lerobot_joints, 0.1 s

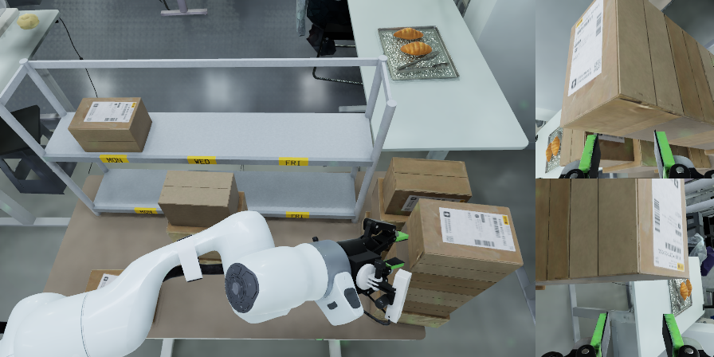R joints -31 -48 -35 -123 32 91 -151, 219 -677 483, 78 35 -52, 58 -8 81, 45. L joints -68 23 -5 -71 20 156 36, 263 -419 476, 35 -82 -46, -70 10 -71, 45. Camera -7 -210 1118, 56 6 -82, 2 -100 -6
{"right_j1.pos": -30.8, "right_j2.pos": -48.5, "right_j3.pos": -35.1, "right_j4.pos": -123.0, "right_j5.pos": 32.4, "right_j6.pos": 91.2, "right_j7.pos": -151.2, "right_grip.pos": 54, "left_j1.pos": -68.2, "left_j2.pos": 22.9, "left_j3.pos": -4.9, "left_j4.pos": -71.5, "left_j5.pos": 19.8, "left_j6.pos": 156.2, "left_j7.pos": 35.8, "left_grip.pos": 55}

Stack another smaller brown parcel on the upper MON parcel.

{"right_j1.pos": -27.6, "right_j2.pos": -51.7, "right_j3.pos": -34.8, "right_j4.pos": -130.1, "right_j5.pos": 31.5, "right_j6.pos": 99.1, "right_j7.pos": -150.8, "right_grip.pos": 55, "left_j1.pos": -66.2, "left_j2.pos": 26.9, "left_j3.pos": -5.6, "left_j4.pos": -70.2, "left_j5.pos": 18.2, "left_j6.pos": 159.5, "left_j7.pos": 38.2, "left_grip.pos": 55}
